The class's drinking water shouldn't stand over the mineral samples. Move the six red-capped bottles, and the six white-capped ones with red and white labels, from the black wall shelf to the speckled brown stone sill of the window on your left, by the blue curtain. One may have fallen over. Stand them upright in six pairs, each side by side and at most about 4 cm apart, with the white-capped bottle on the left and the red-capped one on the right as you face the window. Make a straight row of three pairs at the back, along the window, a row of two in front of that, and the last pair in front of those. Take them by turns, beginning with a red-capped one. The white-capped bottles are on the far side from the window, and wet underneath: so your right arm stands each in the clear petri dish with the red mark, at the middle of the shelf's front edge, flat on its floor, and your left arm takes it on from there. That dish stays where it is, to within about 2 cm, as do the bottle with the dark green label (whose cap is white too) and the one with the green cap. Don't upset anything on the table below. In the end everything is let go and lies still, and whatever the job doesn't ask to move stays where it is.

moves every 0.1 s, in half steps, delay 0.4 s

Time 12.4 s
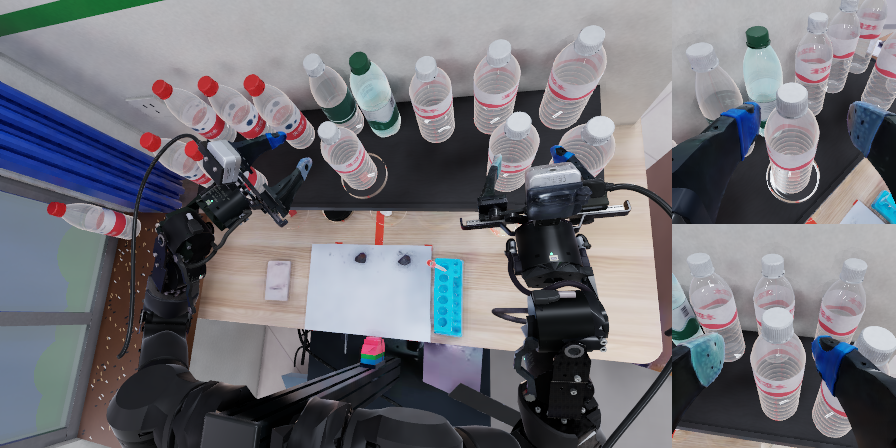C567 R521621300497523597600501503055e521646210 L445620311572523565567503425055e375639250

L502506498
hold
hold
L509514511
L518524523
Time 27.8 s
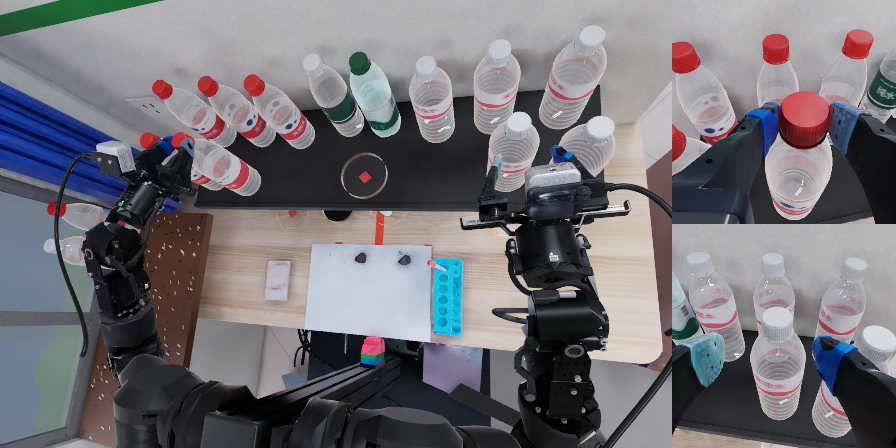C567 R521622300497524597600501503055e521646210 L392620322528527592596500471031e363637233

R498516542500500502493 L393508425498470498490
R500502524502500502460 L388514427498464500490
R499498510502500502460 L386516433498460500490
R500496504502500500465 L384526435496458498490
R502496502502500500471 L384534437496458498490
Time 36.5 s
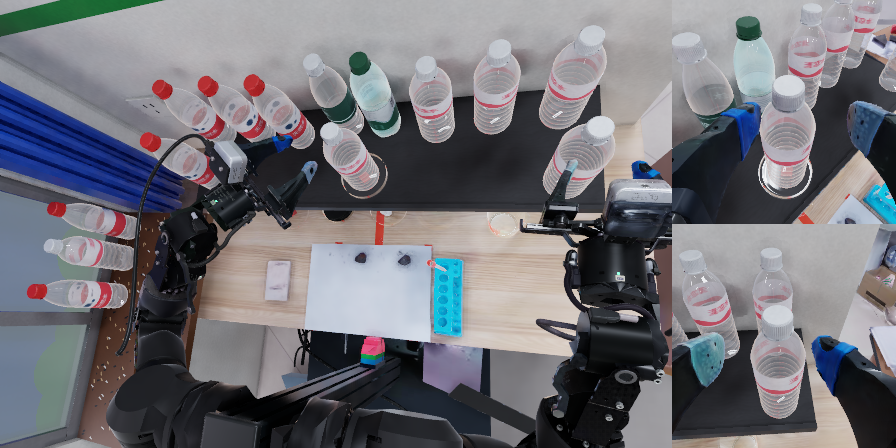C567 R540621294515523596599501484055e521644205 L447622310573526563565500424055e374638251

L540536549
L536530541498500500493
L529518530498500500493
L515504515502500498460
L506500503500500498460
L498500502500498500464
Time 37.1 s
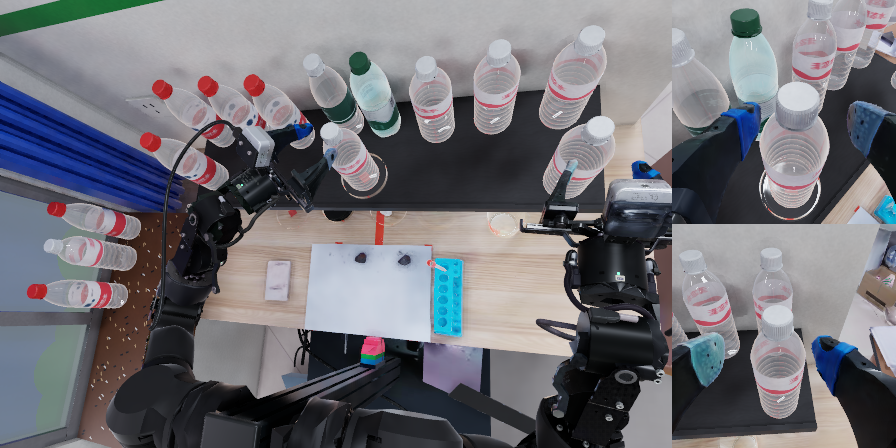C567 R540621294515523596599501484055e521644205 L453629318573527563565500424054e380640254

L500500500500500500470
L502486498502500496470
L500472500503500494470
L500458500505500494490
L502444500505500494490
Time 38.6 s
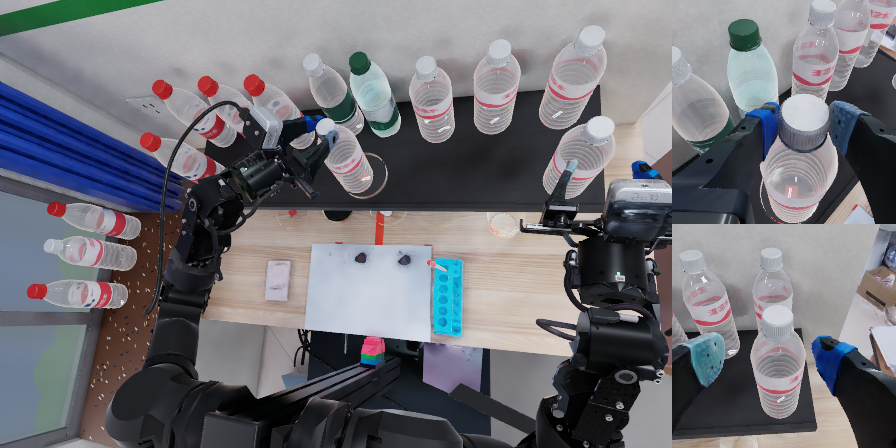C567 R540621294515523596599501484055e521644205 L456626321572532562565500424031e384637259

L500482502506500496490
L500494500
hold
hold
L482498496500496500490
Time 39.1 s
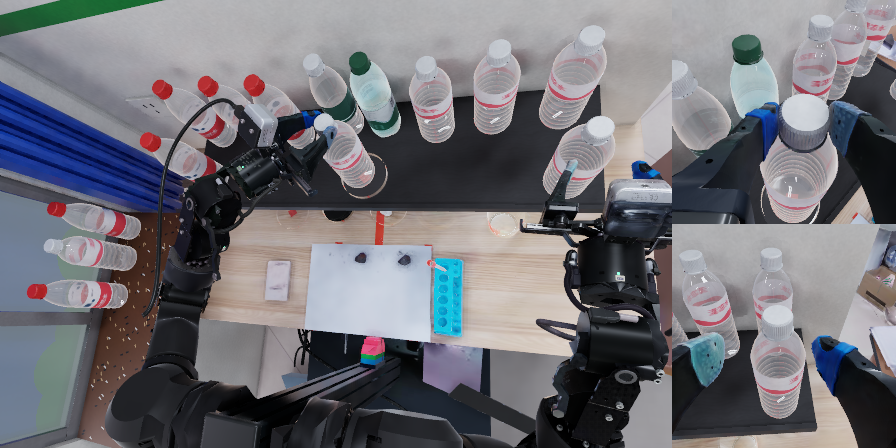C567 R540621294515523596599501484055e521644205 L456622321573528562565500424031e384637260

L463498491
L426502484500488500490
L400512480498482502490
L379510472498476502490
L371508469498472502490
L365506467498468502490
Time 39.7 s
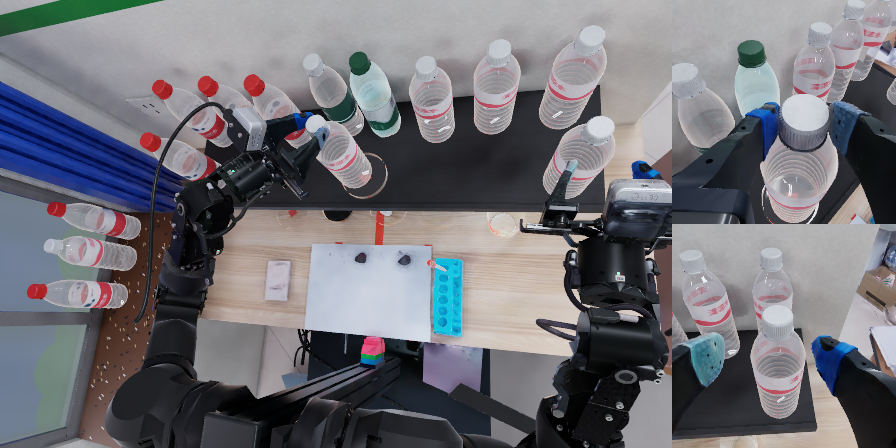C567 R540621294515523596599501484055e521644205 L452620319572526564566500425031e381637257

L365506467500464502490
L367508465500460502490
L367508465498456502490
L368508463496454502490
L366508461496452502490
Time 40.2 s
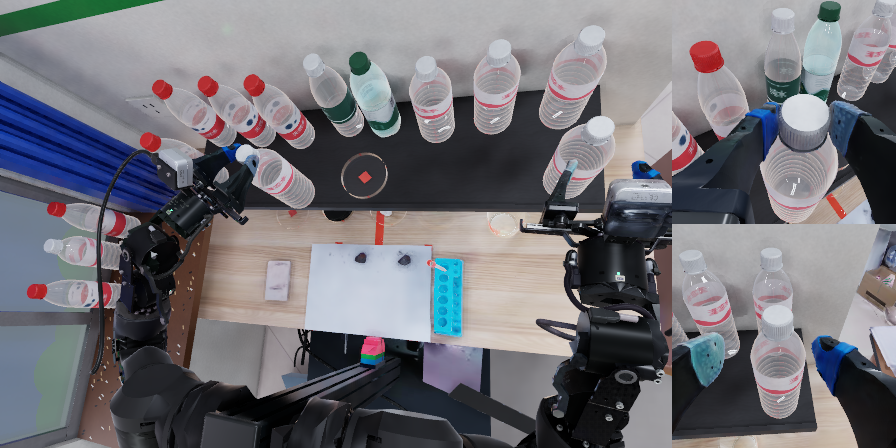C567 R540621294515523596599501484055e521644205 L421621312555526579582499443031e365636237

L368512455498450502490
L369510451498450502490
L377522444496452500490
L381532442498454502490
L386546435496456502490
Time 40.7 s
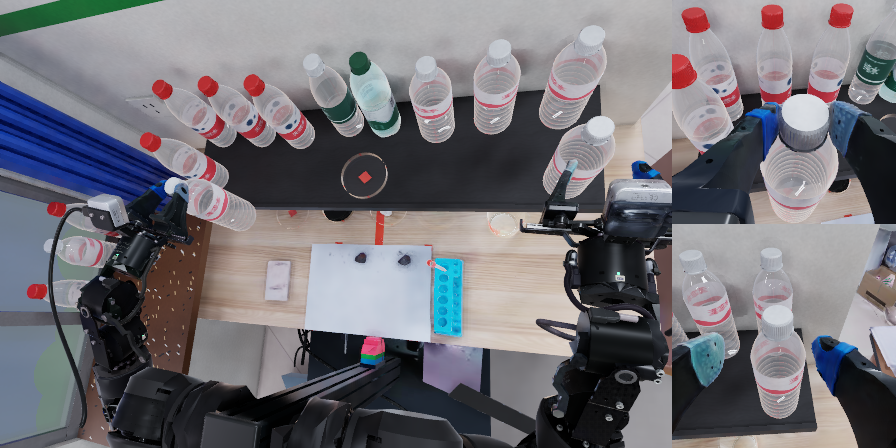C567 R540621294515523596599501484055e521644205 L387621303520526594598499480031e364639213

L390552431496456500490
L393552425496458500490
L397552422498460500490
L395546418496458500490
L395540416496458500490
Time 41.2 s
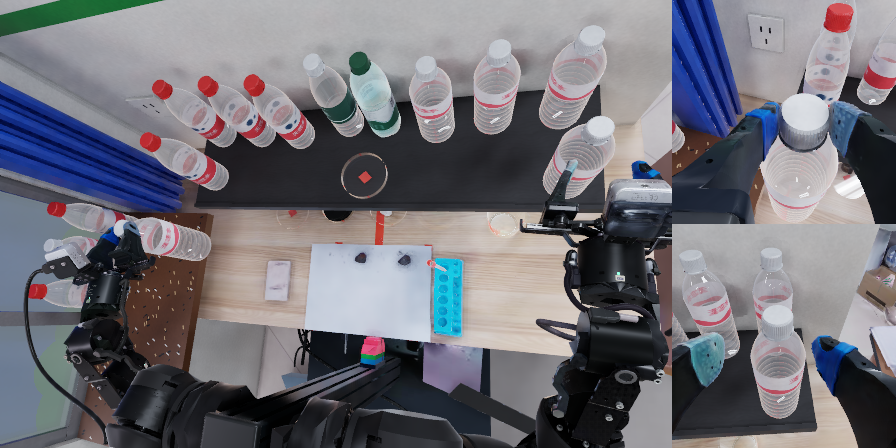C567 R540621294515523596599501484055e521644205 L357627288479526594598499522031e377646199

L395522416498458500490
L395512416498458500490e490480477
L391502417496454502490e476476480
L389500419494450502490
L386496429496452502490
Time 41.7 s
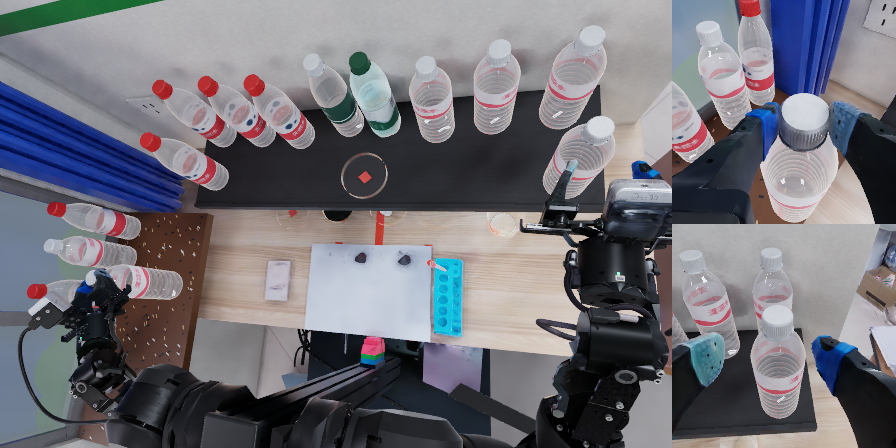C567 R540621294515523596599501484055e521644205 L330637267445527579582499557031e389648191

L381492440498456504490
L382490462498466504490e429466520
L386490481498472504490e424458526
L416502503494486502490
L441512511494492502490
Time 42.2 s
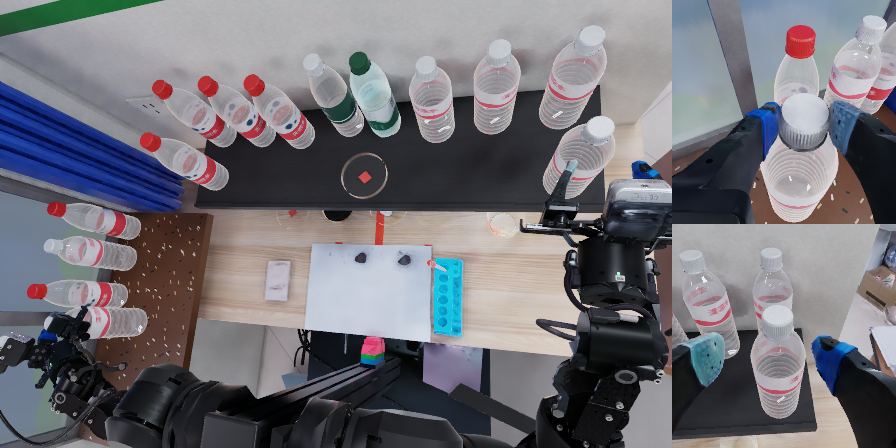C567 R540621294515523596599501484055e521644205 L302640246417529548550499587031e384646191

L471522510
L489522511
L497508508
L499500506e493488493
L499492506496502502490e491488493
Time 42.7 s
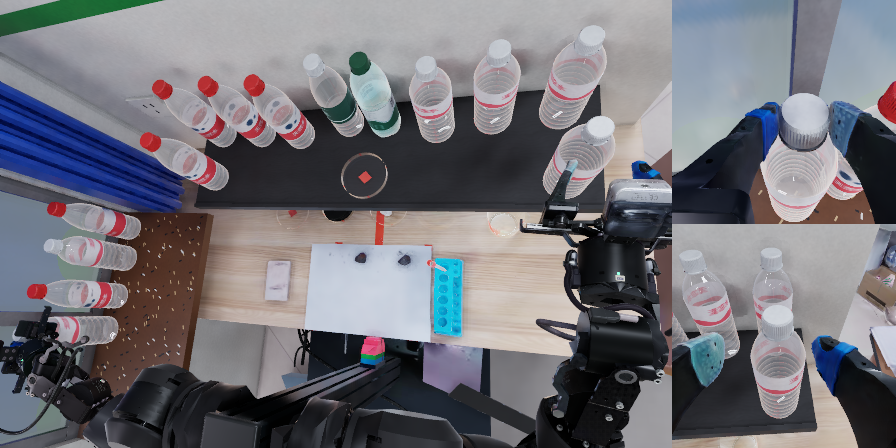C567 R540621294515523596599501484055e521644205 L281642242409528531531498595031e372641197

L499490508494504502490
L497488508494504504490
L497486508494502504490
L499490506
L500496504
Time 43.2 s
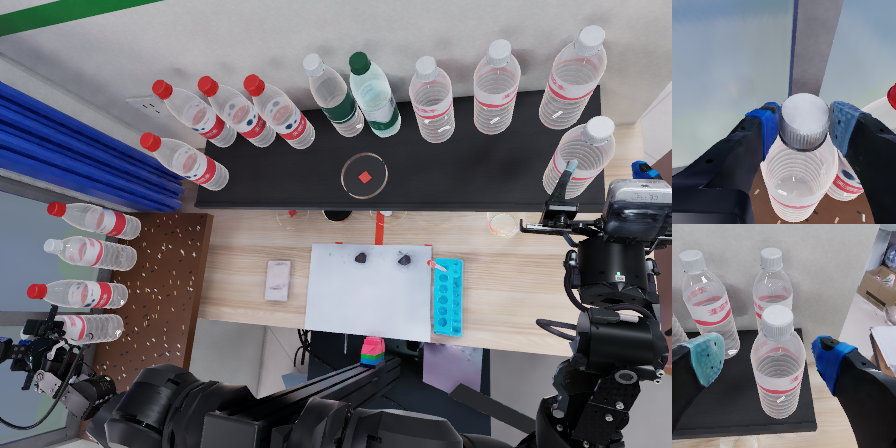C567 R540621294515524596599501484055e521644205 L280646242409528531531497595031e371641198

hold
hold
hold
hold
hold
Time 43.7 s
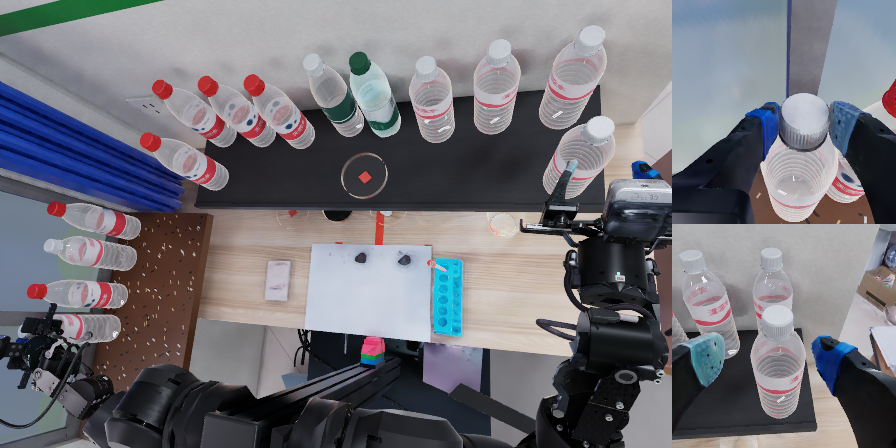C567 R540621294515524596599501484055e521644205 L280644243409528531532499595031e371640198

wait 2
L500510500
L500520500
L500522498500500500526
L499522494502500498526
L511502493502500496521
L525500486499498490505
L539480491499500490500e509484465
L547480492497500488500e511480461
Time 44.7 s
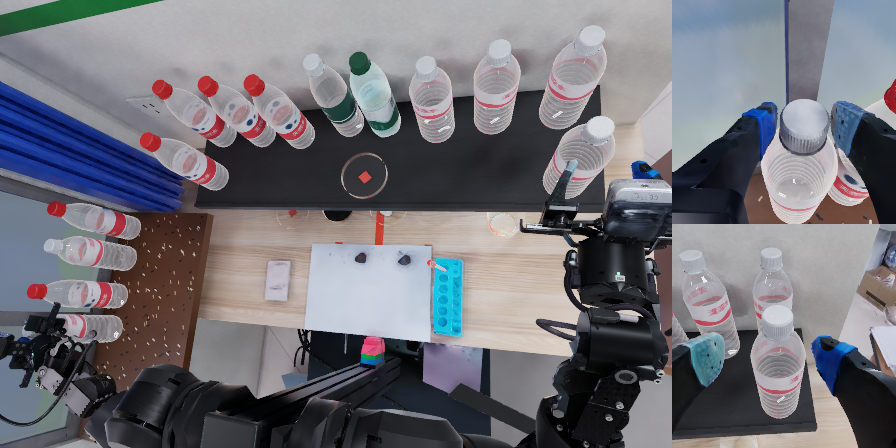C567 R540621294515524596599501484055e521644205 L280644244408524531533501595042e371640197

L557478531495502490500
L563482561497502490500
L570484592497502490500
L571482606497500490500
L576488614497508490500e475522586
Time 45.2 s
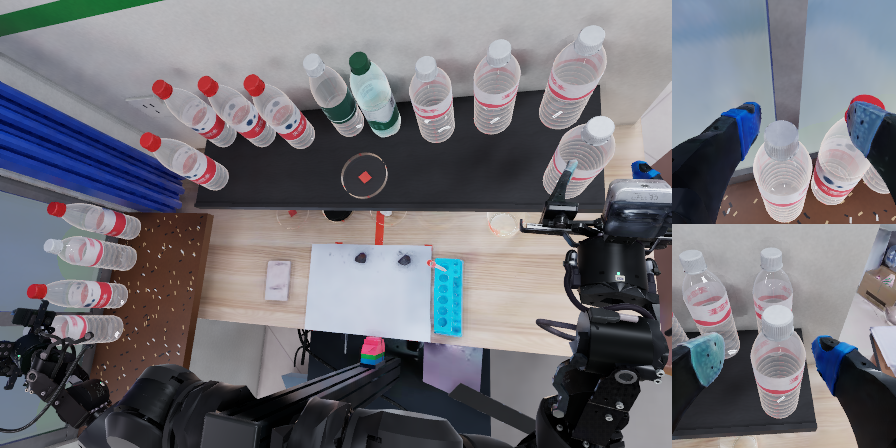C567 R540621294515524596599501484055e521644205 L287633245408521533533500594055e371638194

L576490612499512490500
L583500609501522488500
L591500609499530490500
L599510598497540488500
L606512593497550490500
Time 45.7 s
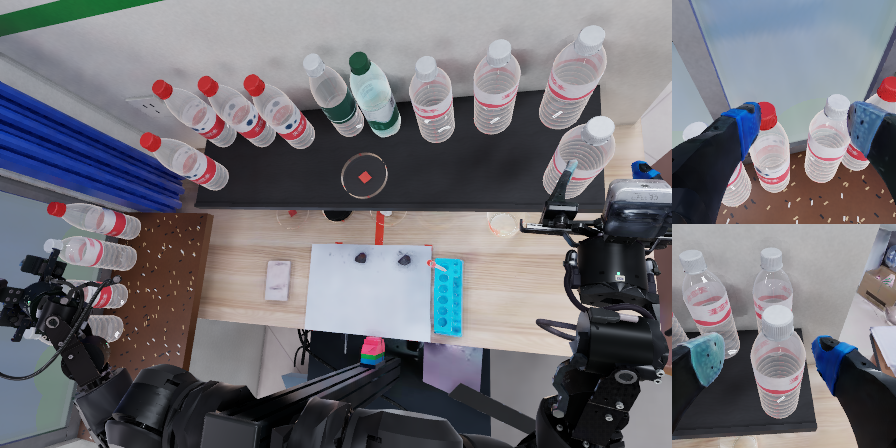C567 R540621294515524596599501484055e521644205 L304622269408521534535502594055e364636205

L603518578495556490500e524532528
L598522568493560493500e532540527
L591528557495558488500
L586526549493558491500
L584526545493558491500
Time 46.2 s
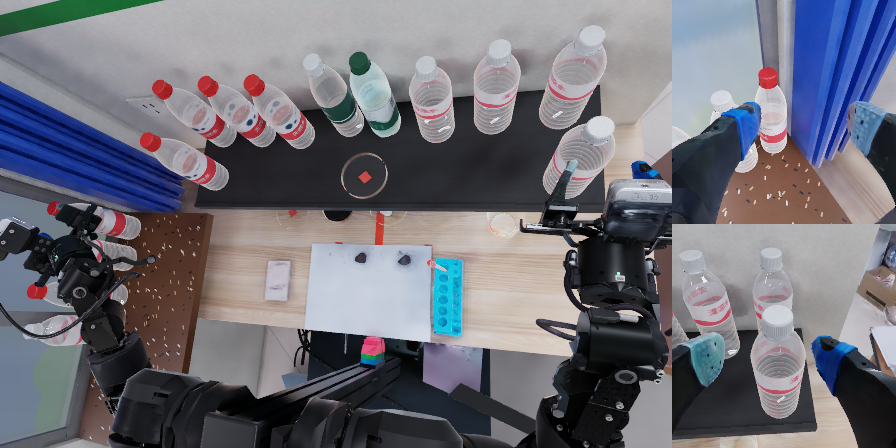C567 R540621294515524596599501484055e521644205 L328618294425521563564501577055e363639219

L580522543493556491500
L576524544491552491500
L572524544491548493500
L559524539492536495500
L543524533492522495500
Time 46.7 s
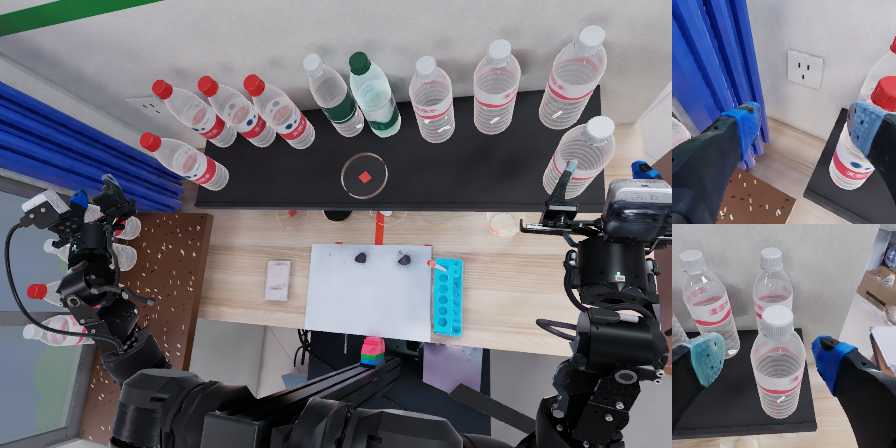C567 R540621294515524596599501484055e521644205 L351618308467522592594503533055e367643222

L524522518491512493500
L510520505493506493500
L504520502494502495500
L504522502492502495500
L502522502492502495500
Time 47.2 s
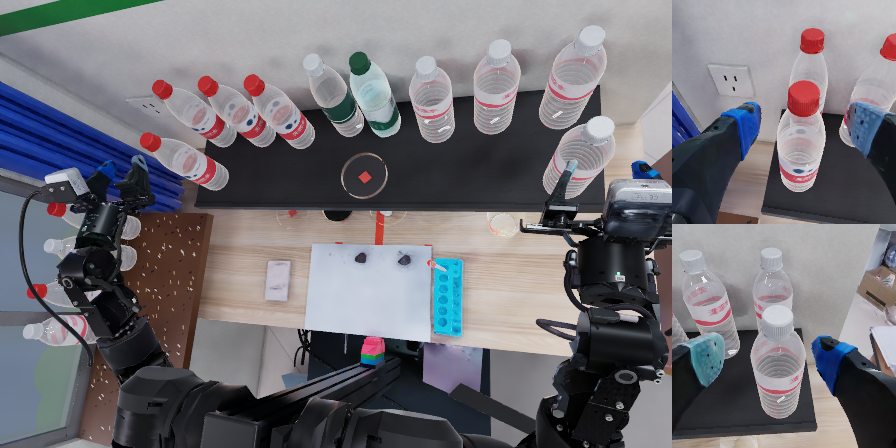C567 R540621294515524596599501484055e521644205 L365618317497523597600503502055e365641226

L502520500494500495500
L504516500496502496500
L504512500
L502508500
L500506500
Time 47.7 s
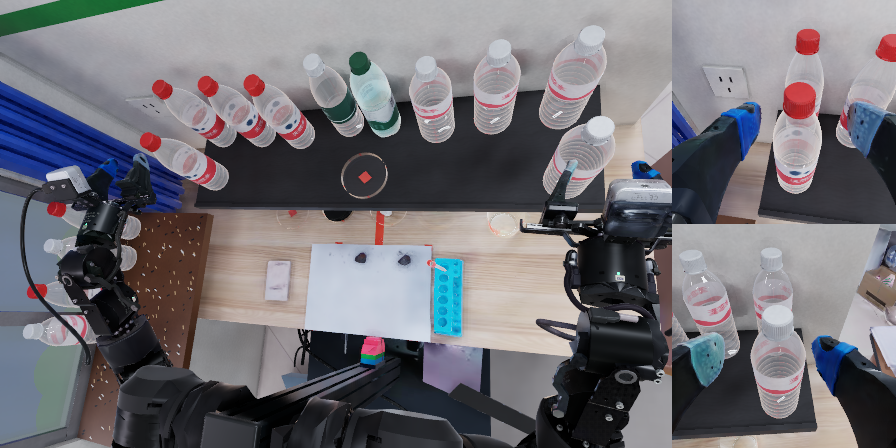C567 R540621294515524596599501484055e521644205 L365619318498523597600502501055e365641227

L500504500
hold
hold
hold
L501512514
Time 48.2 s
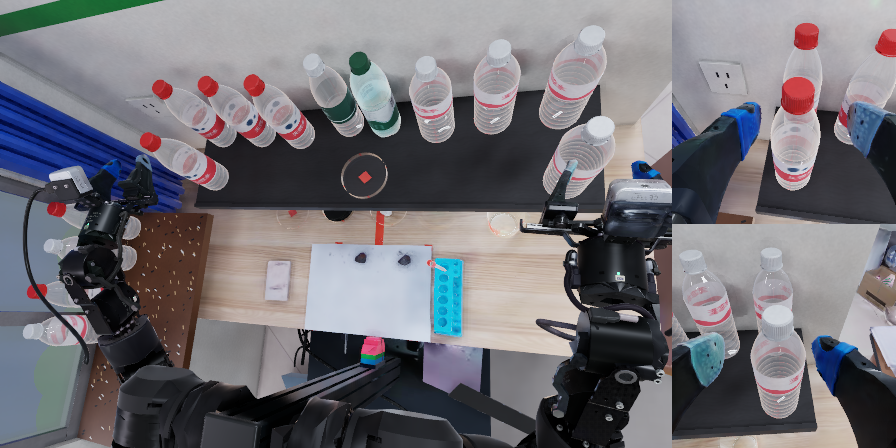C567 R540621294515524596599501484055e521644205 L365620317499525597600501501055e366641227

L500522528
L500530546
L497534558
L498528552500498500493
L497516540498498500493
L498500522502498500460
L497494508502498500460
L498496502502500500464
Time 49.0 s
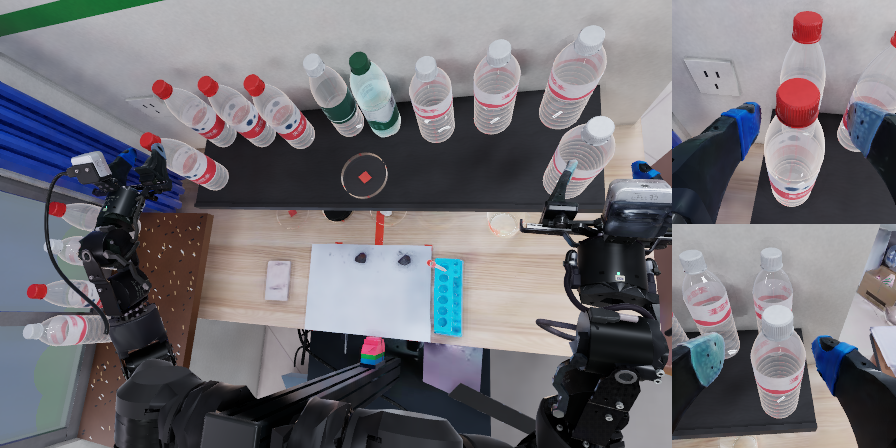C567 R540621294515524596599501484055e521644205 L366628327500526597600500500054e366641231

L498494500502500500470
L500482500504500502470
L500468500508500501470
L500454500510500501490
L500440502510500501490
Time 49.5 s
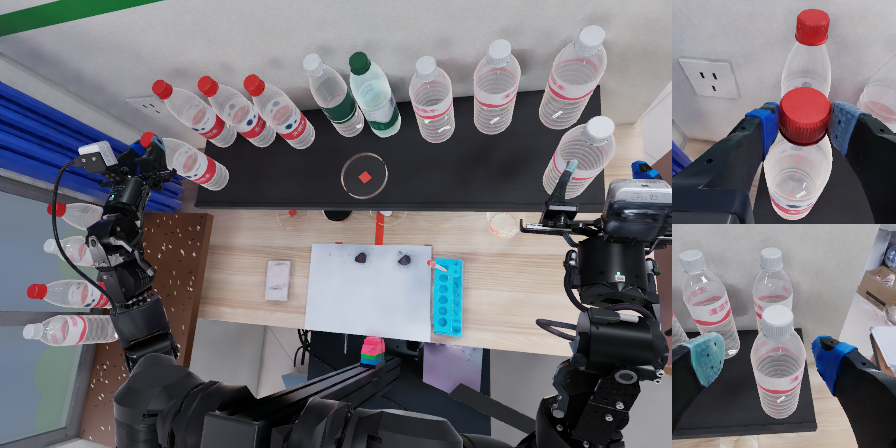C567 R540621294515524596599501484055e521644205 L366629331499527596600500501031e367641234

L500436502510500501490
L494432502512498501490
L492446501508498501490
L494460501506498501490
L492466501508498503490
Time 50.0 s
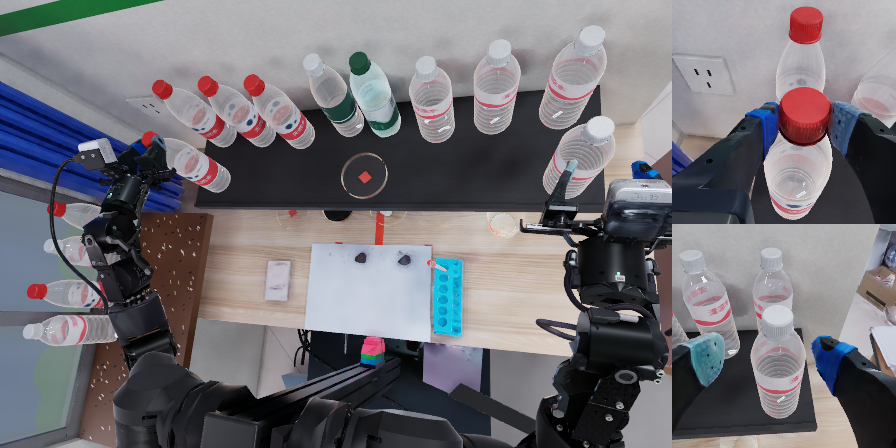C567 R540621294515524596599501484055e521644205 L367628331500530595600499500031e367640236

L492464503510498503490
L492462503512498501490
L492462501512498501490
L492462501512498501490
L494468501510498501490
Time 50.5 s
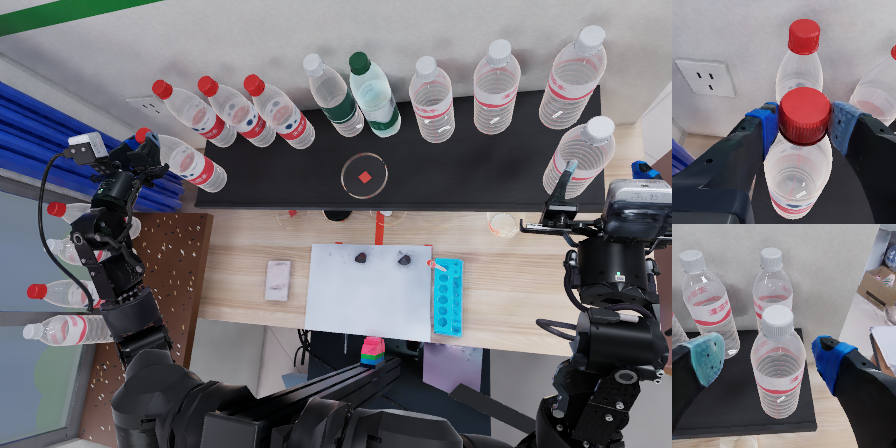C567 R540621294515524596599501484055e521644205 L367625331501532595600499500031e366638238

L498480500506500501490
L498492500
L498496500
hold
hold
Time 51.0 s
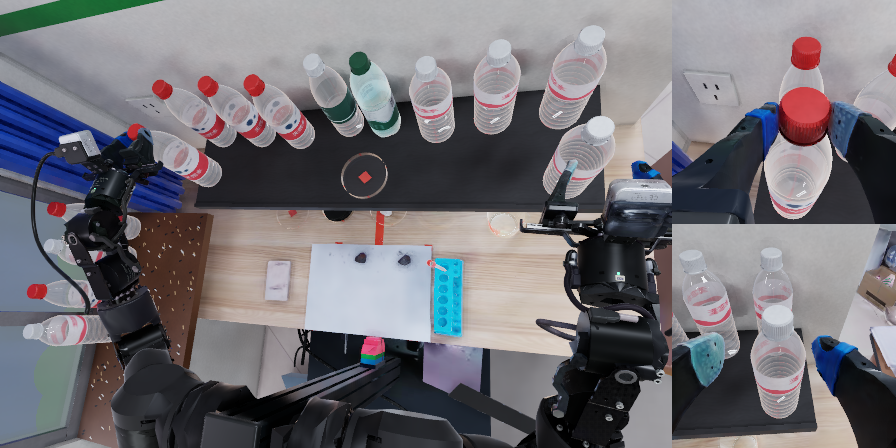C567 R540621294515524596599501484055e521644205 L366621331500528596600500500031e366637238

hold
R505510514 L489500485500498500490
R508522527 L479500470500496500490
R512536547 L463504439500490502490
R513538561 L453508416498488500490
R511530555500500500493 L441510397496484502490
R508516544500500500493 L437508389498482502490
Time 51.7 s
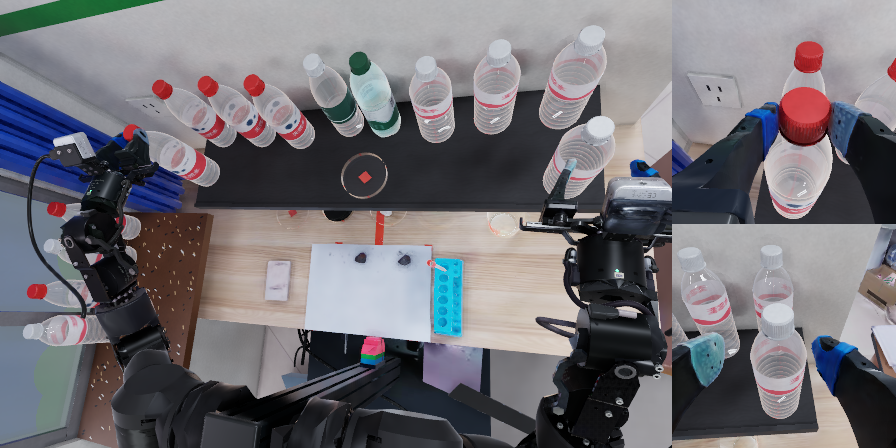C567 R541623295515524596599501484055e521644205 L364619329499527596600499501031e365638236

R506500524502500500460 L434516385496480500490
R505496508502500500460 L432520385496478498490
R504494502502502500465 L432534385496474498490
R502494502502502500470 L432544387498470500490
R502474502504500498470 L435554389496468500490
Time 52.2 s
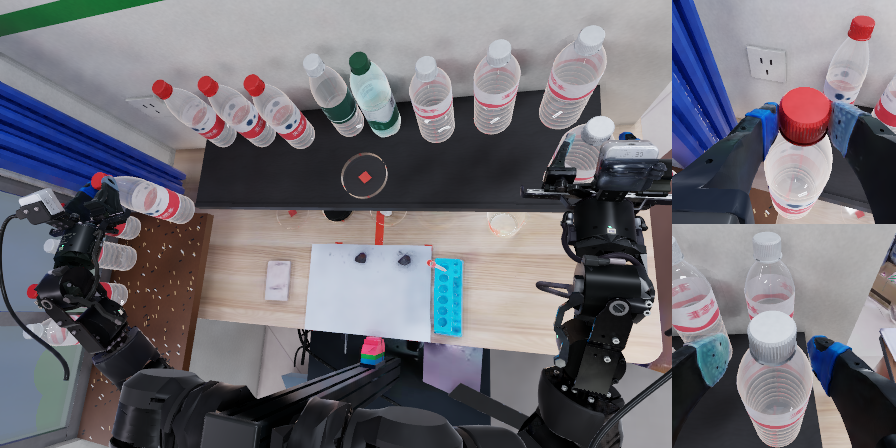C567 R543631307514525596599501485042e523643211 L350619306485526595599500515031e368644221

R502454502508500497470 L435556389496466498490
R498428502510500497490 L435550391496464498490e551506438
R492400503514498497490 L435548391496462500490e545498434
R465400509518488495490 L430542387494456499490
R443422513514482495490 L428538384496452496490
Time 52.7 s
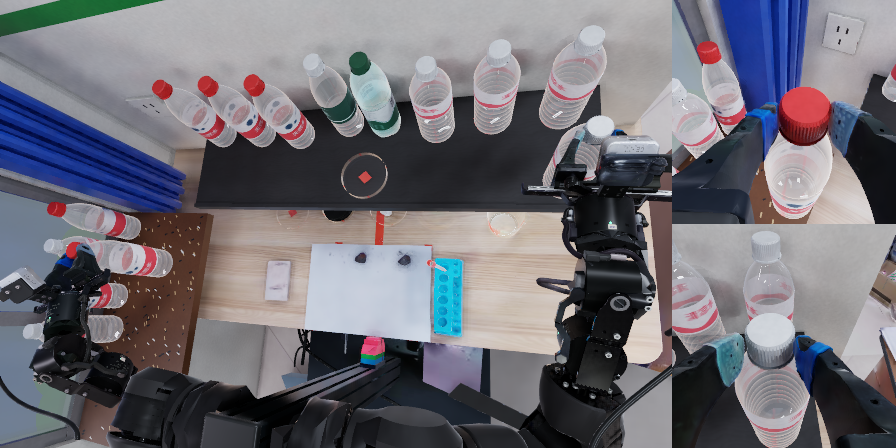C567 R543631307514527595599501485030e524643212 L332627277461526589592499540031e380651207

R413458515508474497490 L431522391494450499490
R395470517506468498490 L433514395494446499490
R385470518508464497490 L436508407494446499490e493470466
R385470518510464497490 L437504413494446501490e482474479
R389466517512466499490 L429506420492446499490
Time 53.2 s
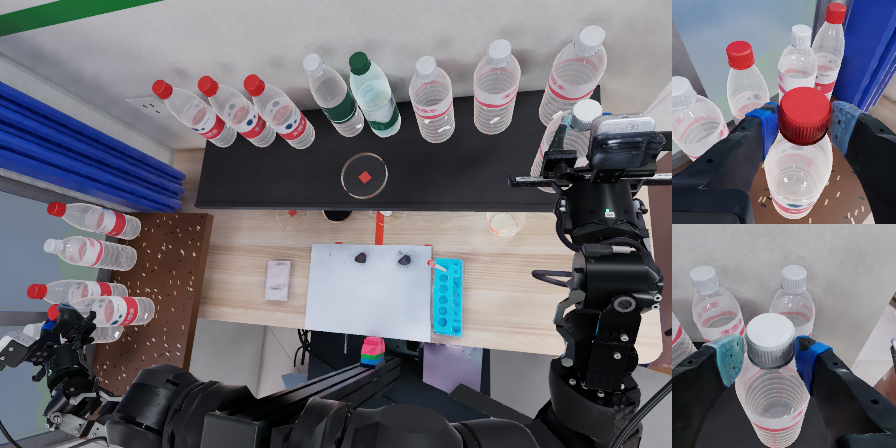C567 R535621308506528596600502493030e527639216 L314635250430525567569498572031e389649192

R385466518512466501490 L419502424494446501490
R383466518512466501490 L410500437494452501490
R381466518512466501490 L405502450494460501490e430466524
R383466518512468501490 L425508468494474501490e445470519
R385466518512470503490 L446516478492484501490
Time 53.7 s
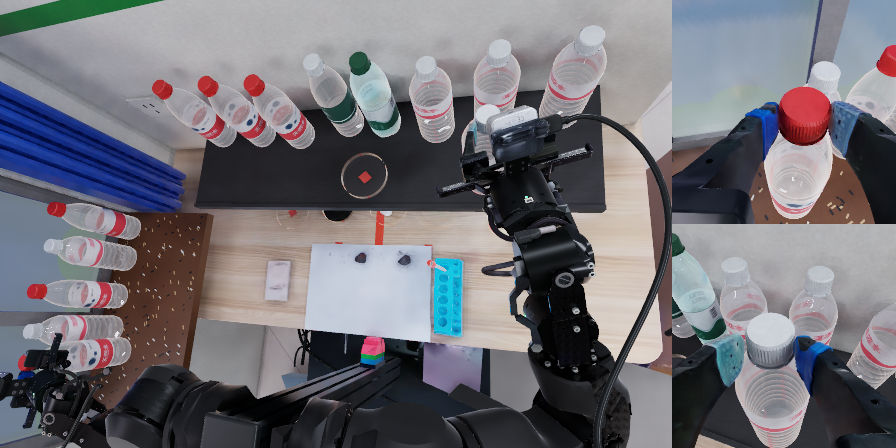C567 R508621313478531593597502522030e527638222 L296636227407527524525497597031e385643187

R387472517512474503490 L473530484494490499490
R387476517512476503490 L491532493494496499490
R393490515510478505490 L500518498492500501490
R403498516510480505490 L500506496492500501490
R427494512510486505490 L500498496492500501490
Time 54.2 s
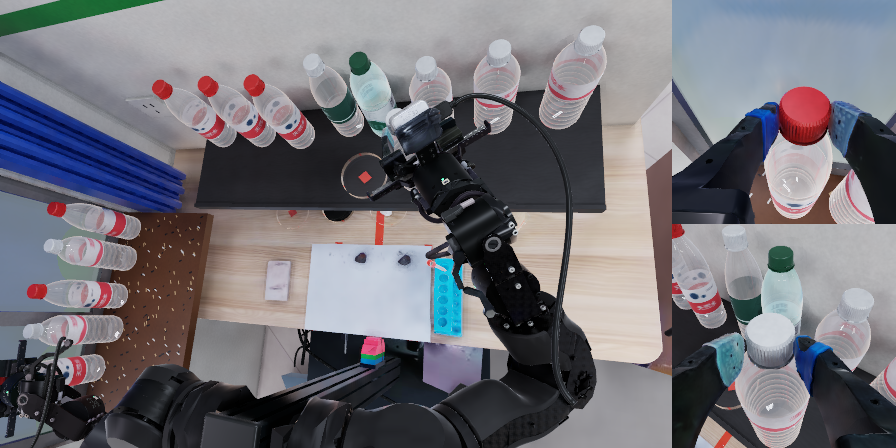C567 R479621317454531583588503548030e521640235 L278639218404527499498497600031e373639193

R447484508510490505490 L500496498492500501490
R472472506513494507490 L500496498492500501490
R488466505511498507490 L500496498492502503490
R496466504510500505490
R494466504510500505490
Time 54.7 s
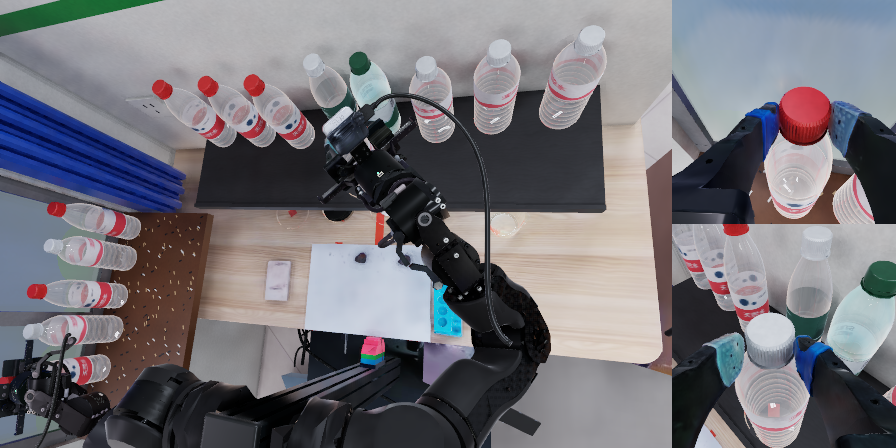C567 R457627320442532575579503561030e512642244 L277642217404528497496497600031e373640194

R494468504511500507490
R494468502511500507490
R498474502508500505490
R500482500506500501490
R500488500
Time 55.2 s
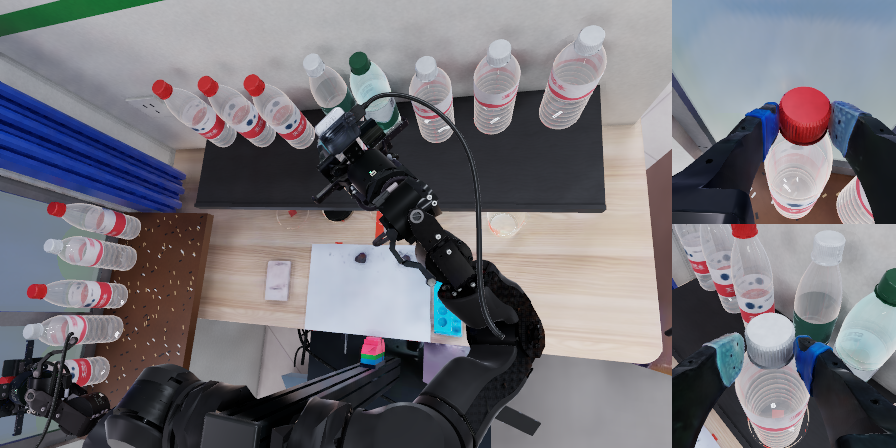C567 R455627320440531574578502562030e511642245 L277642217404527497497499600031e373640194

R498494500
hold
hold
hold
hold
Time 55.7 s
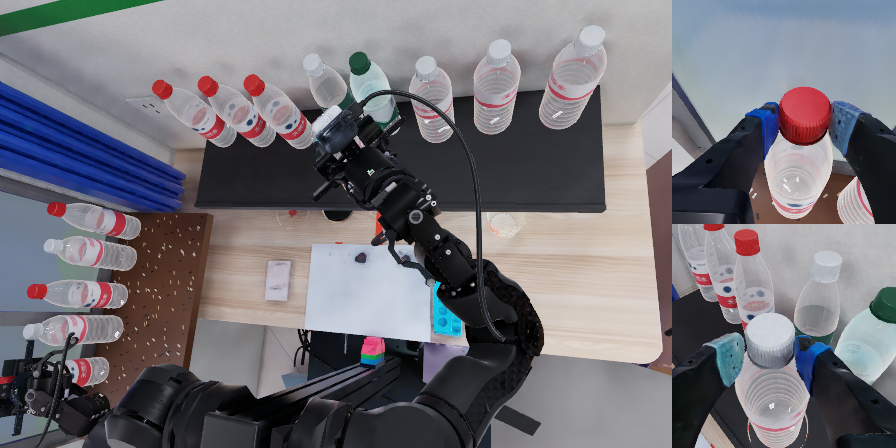C567 R455624320440527575578501562030e510642245 L277642217404527497497500600031e373640194

R500516500 L500512500
R500532502 L500522500
R500546500 L500524498502498498526
R500554498494498499490 L500520498502498496526
R502536498496500498527 L510496501502500498521
R502518498496500498527 L526498500505500490505
R509498489496500498521 L541482505503500490500
